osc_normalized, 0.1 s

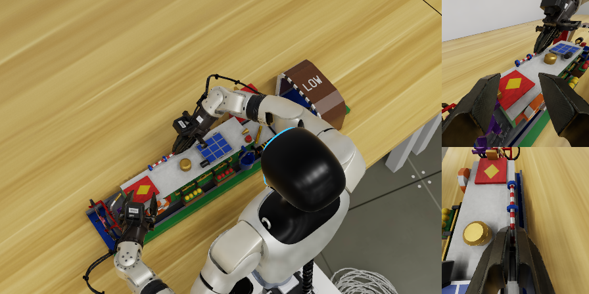R 351 37 117, 3 76 -65, 100 -5 -1, 5. L 289 176 152, 70 -69 -19, -71 -71 -1, 45. Camera -308 417 1554, 37 -29 -88, -62 -79 0

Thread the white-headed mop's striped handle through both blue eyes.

[0.000, 0.017, 0.000, 0.000, 0.000, 0.000, 1.00, 0.000, 0.000, 0.000, 0.000, 0.000, 0.000, -0.13]
